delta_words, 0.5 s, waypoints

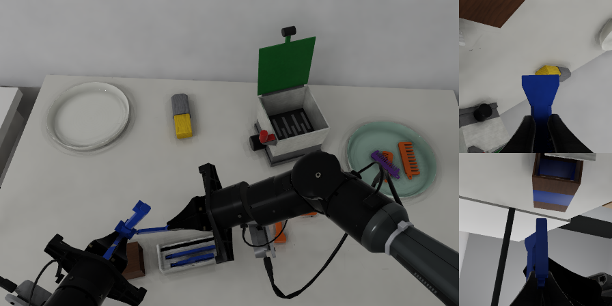R -79 534 187, -86 50 -11, 20 14 -97, 4. L -170 544 166, 13 59 80, -81 -40 43, 12. Camera 688, 0 86 51, 100 0 0

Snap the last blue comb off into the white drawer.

R right 13 down 4 away 7 tipaway 1 ccw 4 tipleft 1 close 4 L left 2 tipaway 0 close 12
